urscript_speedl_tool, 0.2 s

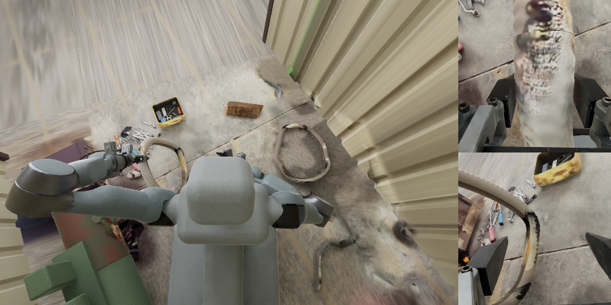R -101 1236 387, -73 47 50, 69 53 50, 76. L -442 1097 321, 19 92 35, 96 -25 12, 45. Camera 1514, 0 95 31, 100 0 0

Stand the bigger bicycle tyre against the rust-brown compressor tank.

speedl(in_tool([-0.015, 0.107, -0.040, -0.25, -0.04, 0.03]), a=5) # right
rq_move(63) # right
speedl(in_tool([-0.078, -0.069, -0.058, 0.09, 0.03, -0.10]), a=5) # left
rq_move(255) # left
